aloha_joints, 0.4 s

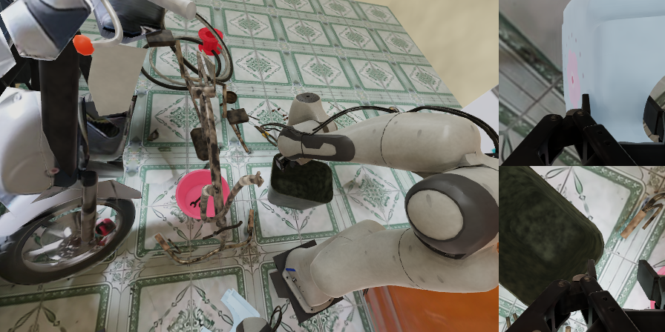R joints 12 -10 -19 -150 -13 129 -9, 370 -458 447, -19 -8 -98, -18 98 -5, 45. L joints -119 44 10 -115 1 146 -58, -141 -103 208, 21 17 -96, 79 54 27, 53. Camera 65 -4 1218, 40 -33 -86, -36 -91 19
[-2.084, 0.775, 0.173, -2.011, 0.022, 2.550, -1.015, 0.60, 0.214, -0.177, -0.340, -2.612, -0.221, 2.256, -0.159, 0.52]

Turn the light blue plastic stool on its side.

[-2.095, 0.782, 0.184, -1.994, 0.041, 2.546, -1.026, 0.15, 0.214, -0.177, -0.340, -2.612, -0.221, 2.256, -0.159, 0.52]
